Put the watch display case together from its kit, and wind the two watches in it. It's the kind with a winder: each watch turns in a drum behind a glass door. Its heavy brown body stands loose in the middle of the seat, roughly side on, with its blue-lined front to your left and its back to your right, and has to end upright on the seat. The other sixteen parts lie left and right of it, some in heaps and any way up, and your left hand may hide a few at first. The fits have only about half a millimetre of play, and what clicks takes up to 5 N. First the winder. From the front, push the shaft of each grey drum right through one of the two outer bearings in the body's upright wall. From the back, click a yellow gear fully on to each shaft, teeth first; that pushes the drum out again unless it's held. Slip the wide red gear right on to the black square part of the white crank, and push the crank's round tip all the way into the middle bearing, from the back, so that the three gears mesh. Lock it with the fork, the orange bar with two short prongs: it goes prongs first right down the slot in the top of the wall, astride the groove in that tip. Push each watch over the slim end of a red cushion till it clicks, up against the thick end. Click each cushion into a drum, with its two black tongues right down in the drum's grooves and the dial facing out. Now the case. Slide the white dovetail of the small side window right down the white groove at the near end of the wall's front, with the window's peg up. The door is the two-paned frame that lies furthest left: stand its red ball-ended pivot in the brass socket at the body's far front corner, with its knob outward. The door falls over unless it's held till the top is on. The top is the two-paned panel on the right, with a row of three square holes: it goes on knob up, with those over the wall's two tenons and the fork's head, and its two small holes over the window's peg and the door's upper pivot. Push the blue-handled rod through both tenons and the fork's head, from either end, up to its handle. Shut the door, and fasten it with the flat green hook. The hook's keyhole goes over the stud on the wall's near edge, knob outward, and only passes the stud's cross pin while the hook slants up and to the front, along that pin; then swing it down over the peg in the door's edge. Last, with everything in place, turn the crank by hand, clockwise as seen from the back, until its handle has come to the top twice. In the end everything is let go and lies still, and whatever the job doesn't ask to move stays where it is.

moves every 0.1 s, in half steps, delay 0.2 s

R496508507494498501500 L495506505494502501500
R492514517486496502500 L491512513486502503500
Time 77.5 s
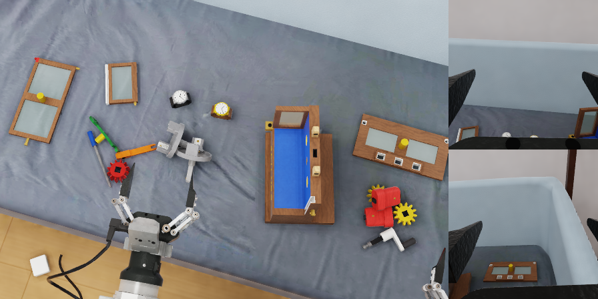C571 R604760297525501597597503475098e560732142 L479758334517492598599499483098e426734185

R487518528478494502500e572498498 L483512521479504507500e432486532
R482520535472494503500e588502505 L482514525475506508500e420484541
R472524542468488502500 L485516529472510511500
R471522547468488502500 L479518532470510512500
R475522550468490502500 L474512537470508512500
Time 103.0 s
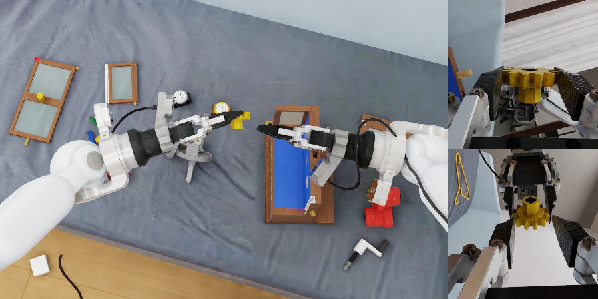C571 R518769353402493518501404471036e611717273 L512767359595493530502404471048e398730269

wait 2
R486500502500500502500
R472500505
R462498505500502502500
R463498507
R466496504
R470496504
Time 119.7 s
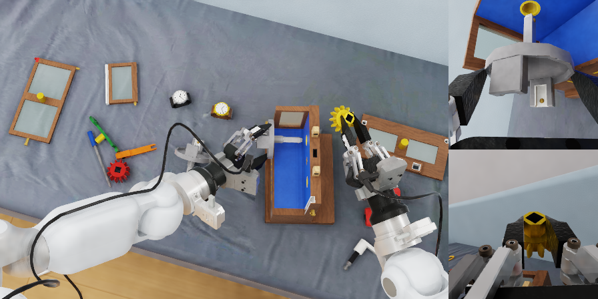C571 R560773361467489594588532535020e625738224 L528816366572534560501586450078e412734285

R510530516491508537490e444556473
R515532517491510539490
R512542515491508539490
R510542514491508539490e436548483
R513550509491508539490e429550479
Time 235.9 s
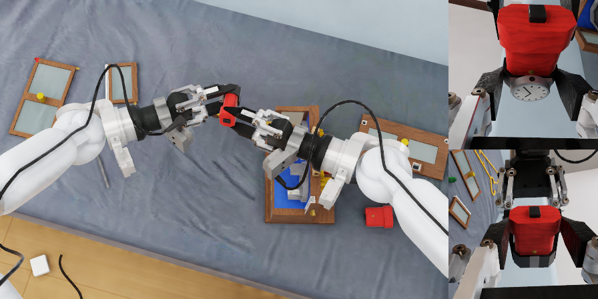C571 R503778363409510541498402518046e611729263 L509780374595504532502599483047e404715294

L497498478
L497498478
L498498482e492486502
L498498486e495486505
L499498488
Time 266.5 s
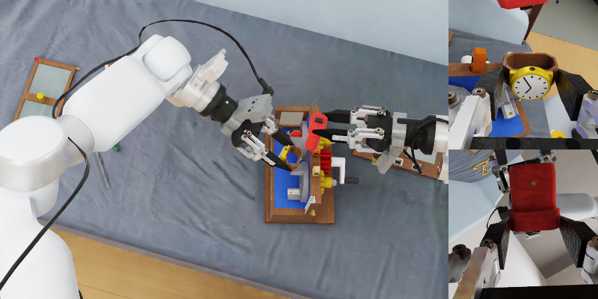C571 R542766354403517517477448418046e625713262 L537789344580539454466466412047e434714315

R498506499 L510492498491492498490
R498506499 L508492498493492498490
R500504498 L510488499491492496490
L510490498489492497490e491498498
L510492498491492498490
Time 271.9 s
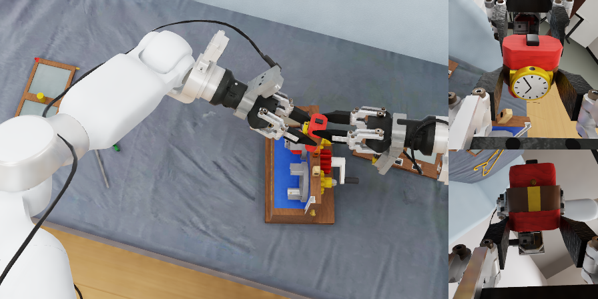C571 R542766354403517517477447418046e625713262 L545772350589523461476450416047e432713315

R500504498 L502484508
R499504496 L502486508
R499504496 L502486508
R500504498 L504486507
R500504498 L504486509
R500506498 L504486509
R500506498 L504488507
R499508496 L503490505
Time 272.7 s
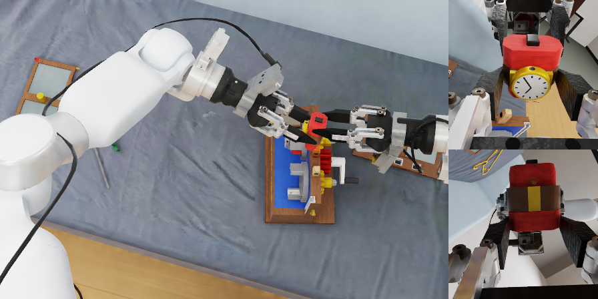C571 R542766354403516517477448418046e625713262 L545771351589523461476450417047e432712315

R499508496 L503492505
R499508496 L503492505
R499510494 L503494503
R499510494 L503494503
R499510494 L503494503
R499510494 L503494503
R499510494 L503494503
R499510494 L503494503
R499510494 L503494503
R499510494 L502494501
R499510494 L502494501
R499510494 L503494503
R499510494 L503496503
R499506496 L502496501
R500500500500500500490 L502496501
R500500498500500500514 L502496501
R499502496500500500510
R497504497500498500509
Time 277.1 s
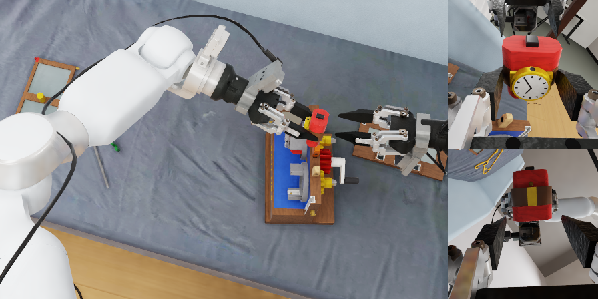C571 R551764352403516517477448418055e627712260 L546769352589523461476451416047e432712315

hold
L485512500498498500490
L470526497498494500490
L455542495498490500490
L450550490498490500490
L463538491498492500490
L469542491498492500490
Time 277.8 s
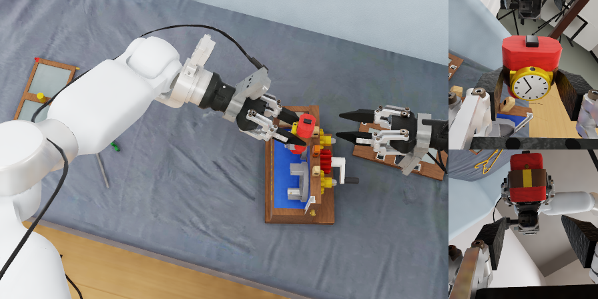C571 R552764352403516517477448418055e627712260 L538777351591523466481450416047e428714312

L470550489500490498490
L466562488498490500490
L470566489496490501490
L477566489498488500490
L480568485498490500490
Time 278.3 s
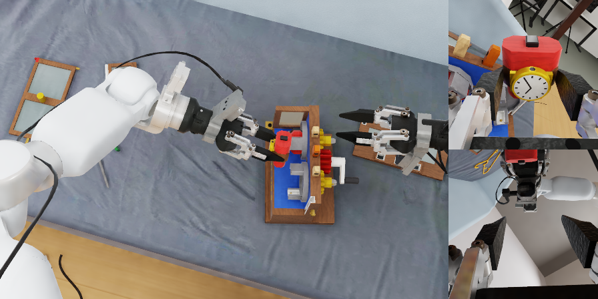C571 R552764352403516517477448418055e627712260 L530790348594523473487449415047e423720307

L485566483498490500490
L492568485498490500490
L496558484498492499490
L499552488498494499490
L502544493500494500490
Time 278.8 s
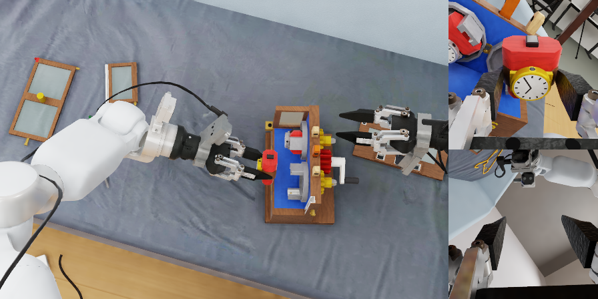C571 R552764352403516517477448418055e627712260 L527805344595523480494448415047e424726302

L502538493
L509528496500496500490e515524486
L514520498e515522488
L516512498
L510506499500498498490
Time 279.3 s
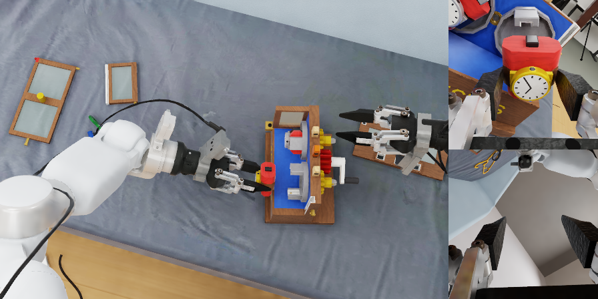C571 R552764352403516517477448418055e627712260 L527815342596523483498447415047e428732299

L511502501
L515500502
L519498503
L519498501
L515496502
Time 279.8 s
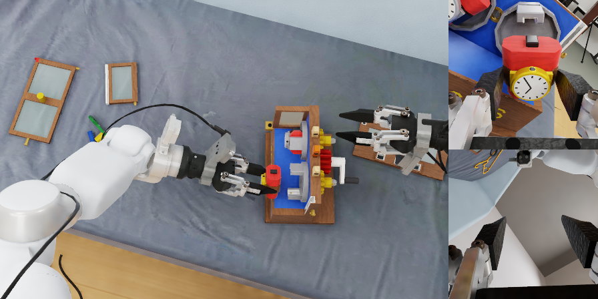C571 R552764352403516517477448418055e627712260 L531816341596523484498447415047e430734298

L509496504
L505496503
L503496503
L503496503
L503496503
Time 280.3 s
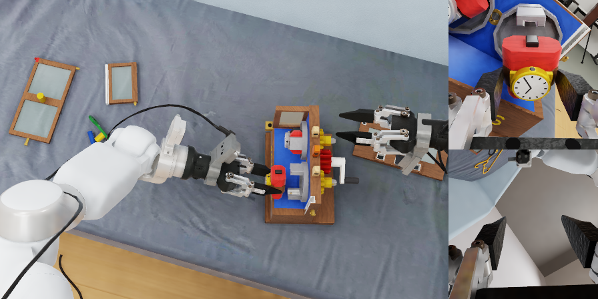C571 R552764352403516517477448418055e627712260 L532816341596522484498447415047e431735299

L502498501
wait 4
L504500501
L511500501
L513500501498498500490
L513500501
L508498498
hold
hold
hold
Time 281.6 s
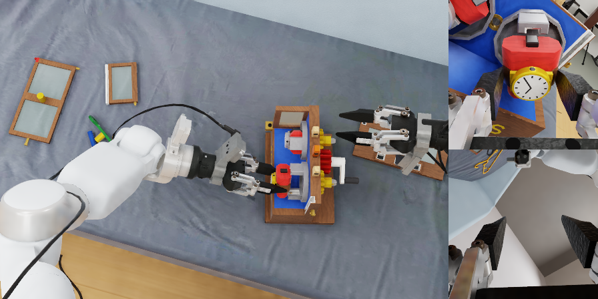C571 R552764352403516517477448418055e627712260 L535816341596522485499447416047e432735299

hold
L499498502500500498504
L499494504
L501496504
L502498501
L504500501
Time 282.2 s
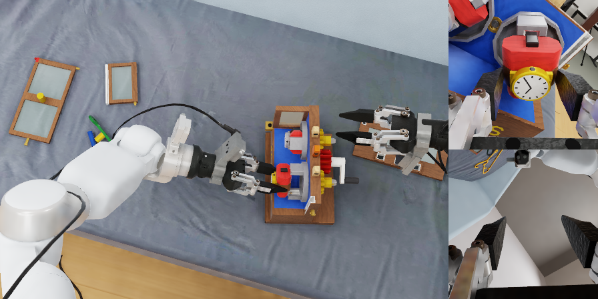C571 R552764352403516517477448418055e627712260 L535816342596522484498446416047e433735299

L504500501
L506500500
L506500500
L506498500
L506498500
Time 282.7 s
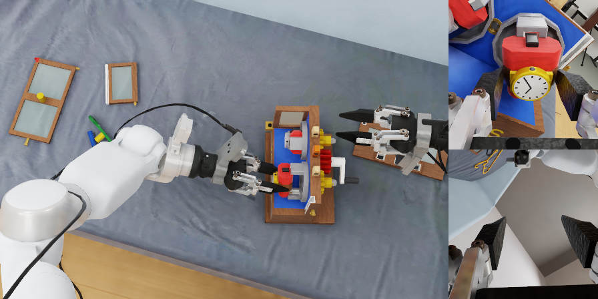C571 R552764352403516517477448418055e627712260 L536815342596522485499446416047e433735299

L510498499
L512500499
L510500498
L504500501
hold
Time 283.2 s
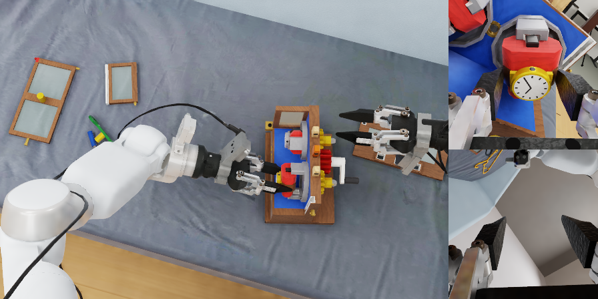C571 R552764352403516517477448418055e627712260 L538815342596522485498446416047e434735299

hold
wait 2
L508498500500502498500
L514498498
L516498500
L515500500
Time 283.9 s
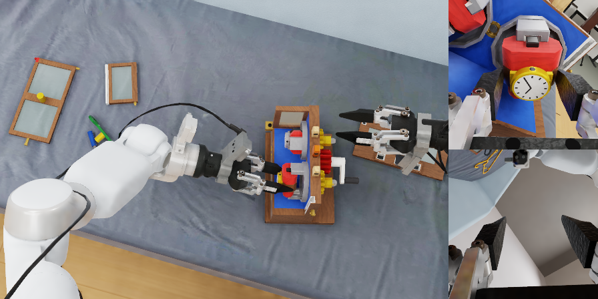C571 R552764352403516517477448418055e627712260 L538815342596521484498446416047e435736299

L513500501
L511498501
L509498502
L509498502
L511498501
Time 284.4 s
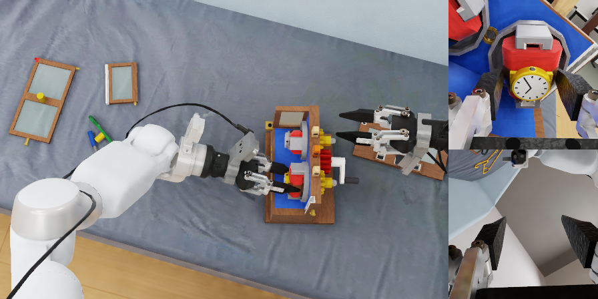C571 R552764352403516517477448418055e627712260 L541815342596521484497446416047e437736300

L511498501
L511498501
L511498501
L511498501
L510496499
L510496499
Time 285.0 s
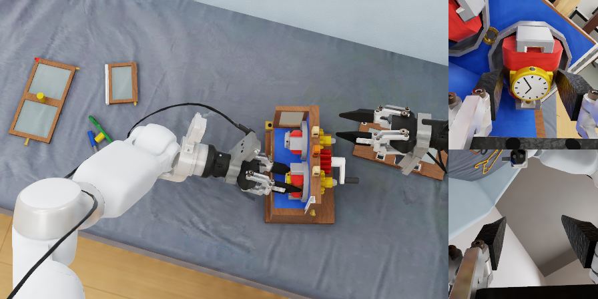C571 R552764352403516517477448418055e627712260 L542816342596521483497446416047e438736300

L511496501
L511496501
L510496499
L510496499
L511496501
L511496501
L510496499
L510496499
L506498500500500498514
L502498500500500500507
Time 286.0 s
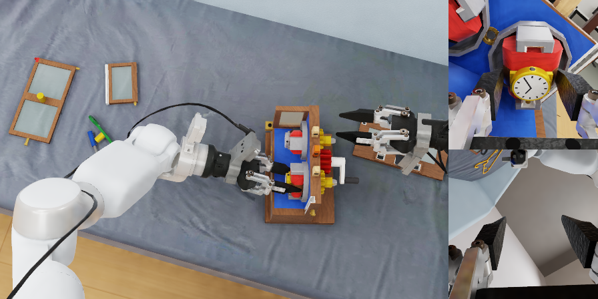C571 R552764352403516517477448418055e627712260 L542816342596521484498446416047e437736300

hold
L492504500
L476500502
L458498505
L443498512499498502500
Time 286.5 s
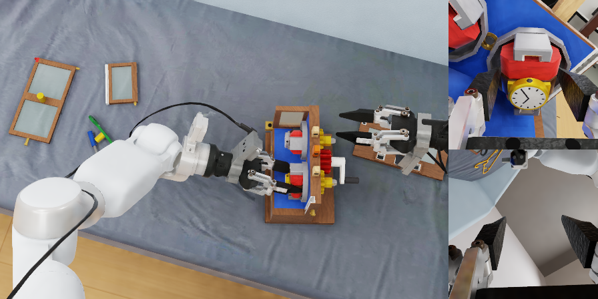C571 R552764352403516517477448418055e627712260 L543815342596521483497446416054e437736300

L443498519497494505500
L441506527497486511500
L440514534498480515500
L438516532496478517537
L436518533495476520537
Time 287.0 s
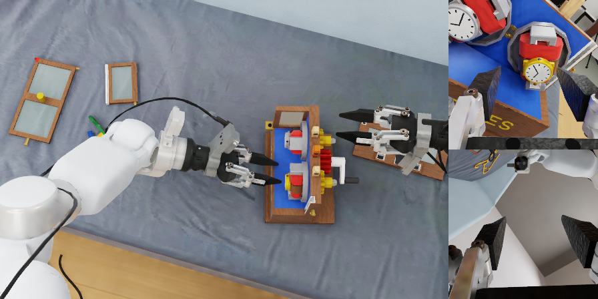C571 R552764352403516517477448418055e627712260 L530815347596526490506445417054e428732299

L451512525498482515527
L451512525497482513509e457488478
L444516533496478516500e457488476
L447514528498480515500
L449514527498482515500
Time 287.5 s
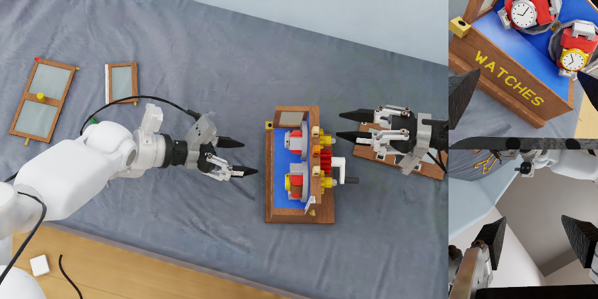C571 R552764352403516517477448418055e627712260 L516819357591541509532446423090e415727295

L446516530494478518500
L447514528496480516500
L449512525497482513500
L444518531496478517500
L449516527498482515500
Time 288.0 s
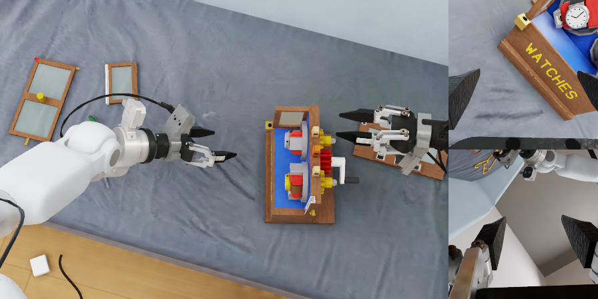C571 R552764352403516517477448418055e627712260 L505822365582552522551449431090e407723292

L451512527497482513500
L442518533496478517500
L449514527496480516500e485498483
L451512527496480516500e488502485
L444516533496478517500
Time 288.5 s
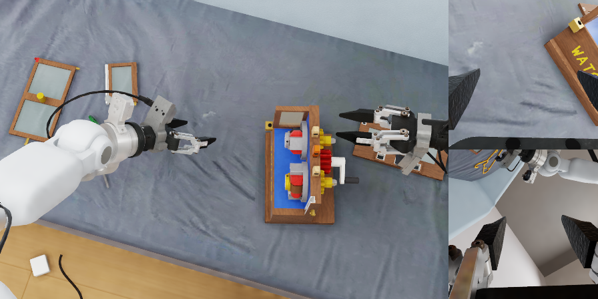C571 R552764352403516517477448418055e627712260 L492826374569564534570456443090e403720290

L449512527497482513500
L450512529497482513500
L441516536496478517500
L452512531498480515500
L453510533498480515500
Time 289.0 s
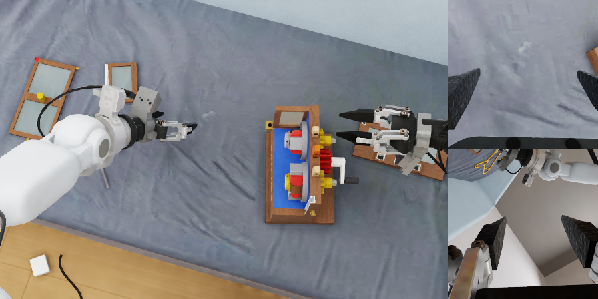C571 R552764352403516517477448418055e627712260 L479830382552574543584465459090e402720289

L447516534496478517500
L455510532498482515500
L453512533498482515500
L443516537496478517500e519520503
L453512533497480513500e519520503
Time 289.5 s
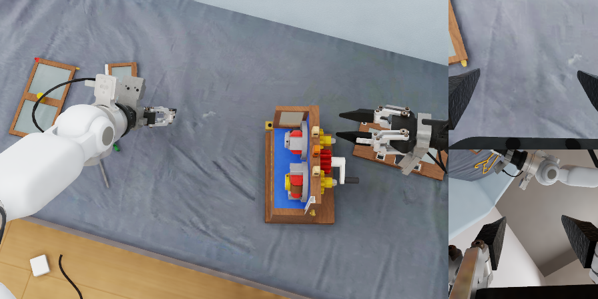C571 R552764352403516517477448418055e627712260 L467833390532581548594477475090e404720290

L456512530499480513500
L449518527498480515500
L456514530497482513500
L474506519498490507500
L479506514498492507500
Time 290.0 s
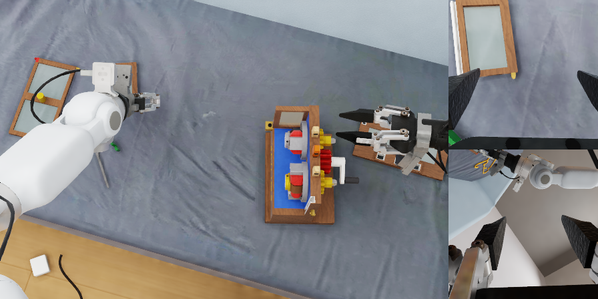C571 R552764352403516517477448418055e627712260 L455836399513585551599490493090e409724292

L472508513498490509500
L477506514500490506500
L480506511500492506500
L482504509499494504500
L484504508499496504500
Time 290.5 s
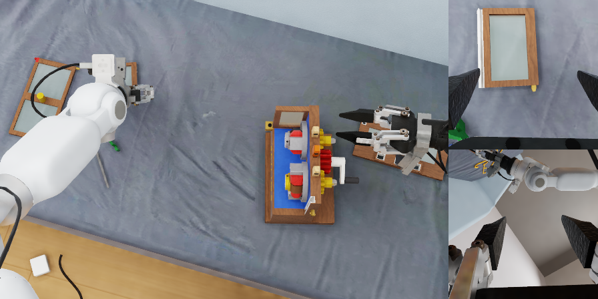C571 R552764352403516517477448418055e627712260 L449838403502586550600496502090e413726295

L482504509499494504500
L484506508499494504500
L485506508499494504500
L488504503
L494500501
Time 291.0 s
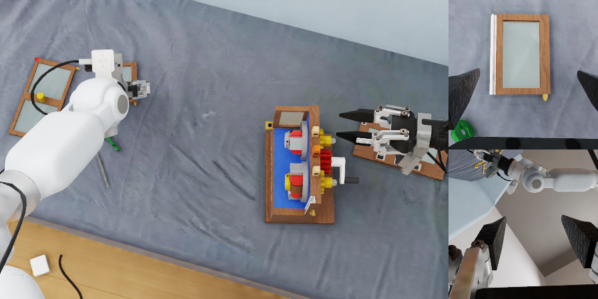C571 R552764352403516517477448418055e627712260 L446839405498587550600499506090e416726296

L496500499
L496500499
L496502499
L496502499
L496502499
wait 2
L495514505
L495528512
L494532518
L497532519
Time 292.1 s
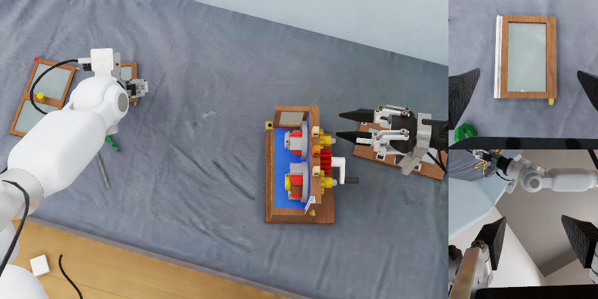C571 R552764352403516517477448418055e627712260 L445840406497587550600500507090e418727297

L496526517
L497522513
L499518511
L499516511
L500508506500500500460
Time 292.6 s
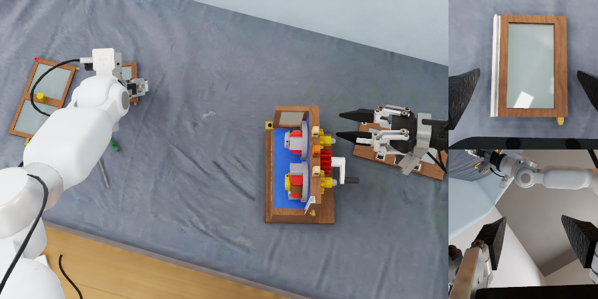C571 R552764352403516517477448418055e627712260 L444847409497587549600500507090e426730301

L499502504500500500460
L500498502500500500460
L500500502500500500460
L502500501500500500460
L502498501500500500460
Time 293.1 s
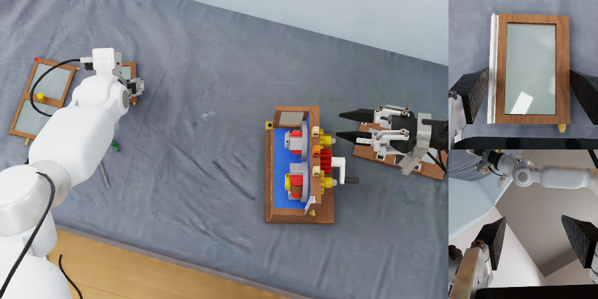C571 R552764352403516517477448418055e627712260 L444849410497587549600500507072e430730302

hold
hold
hold
hold
L498486500
